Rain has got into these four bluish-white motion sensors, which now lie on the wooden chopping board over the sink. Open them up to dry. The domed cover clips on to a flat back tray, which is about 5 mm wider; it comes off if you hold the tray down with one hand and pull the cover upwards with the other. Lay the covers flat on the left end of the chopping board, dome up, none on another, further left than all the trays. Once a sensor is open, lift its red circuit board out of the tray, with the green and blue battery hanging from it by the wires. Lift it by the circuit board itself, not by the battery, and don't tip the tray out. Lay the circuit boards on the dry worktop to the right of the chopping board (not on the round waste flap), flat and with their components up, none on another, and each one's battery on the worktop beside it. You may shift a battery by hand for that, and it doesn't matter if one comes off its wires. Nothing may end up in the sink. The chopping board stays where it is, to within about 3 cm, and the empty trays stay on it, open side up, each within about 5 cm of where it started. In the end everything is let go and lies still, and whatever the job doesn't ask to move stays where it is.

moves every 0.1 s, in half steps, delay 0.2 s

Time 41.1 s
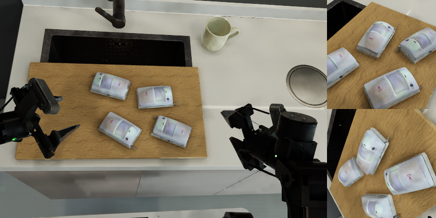C565 R557662313463571561544571444079 L467659316573550546554499416077

R487478489485502515500 L526478500498506500500
R495494492492500507500 L508492501
R498500494
R498498496
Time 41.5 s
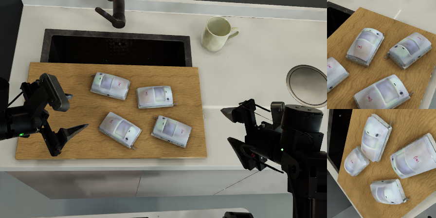C565 R555658312458572555537569438079 L471656316575550543550499413077

L500496498
L500496498
hold
hold
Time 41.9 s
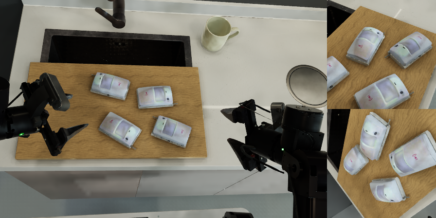C565 R555658311458572555536569437079 L471656316575551543550498414077

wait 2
R484510505498502500500 L506514504500504500500
R465520508496506500500 L509526511500510500500
R455530515488520501500 L511538517500520504500
R451532521482532503500 L511540517504528506500
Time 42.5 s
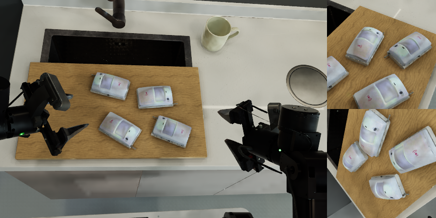C565 R551659311457573553537568437079 L472658316576551541549497413077

R452534523476540502500 L511536513503534508500
R455534521476542502500 L511534511503536508500
R457530521476542502500 L511534509503536508500
R455528521478540505500 L510534507503536508500
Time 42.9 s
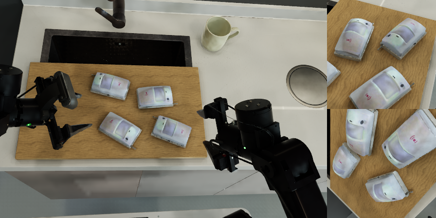C565 R540667313466581548525557422079 L474665320579555526532499405077

R453530519476540504500 L510534507504536506500
R453530517476540502500 L510534507502536506500
R455530515476540502500 L510536507502536506500
R455530513476538500500 L510534505502536506500
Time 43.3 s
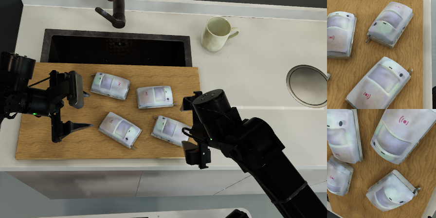C565 R528673317474589539504541409079 L476673324579560508508501400077

R455530513476538500500 L510534505502536506500
R455532511476538500500 L510534505500536506500
R455532511474538500500 L510534503500536506500
R453532511474536500500 L508534502499536508500
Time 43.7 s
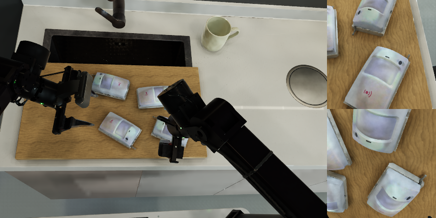C565 R519678319480593530486527405079 L478679327576564493489502401077

R451534507474536502500 L506536502499536508500
R454532505474536502500 L504538502499536510500
R472520502482524501500 L500524498500524506500
R478518501486518499500 L498520496498518506500
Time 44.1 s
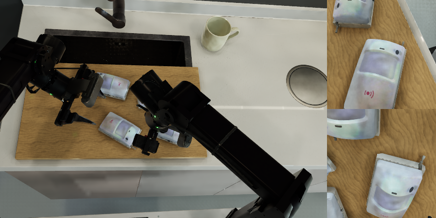C565 R508685322483597517464510407079 L480687330569568476466502406077

R476516502488516499500 L500518500498518506500
R474520502488516499500 L500524500498518506500
R480516501488514499500 L500520496498516504500
R486512499492510498500 L500516496498510504500
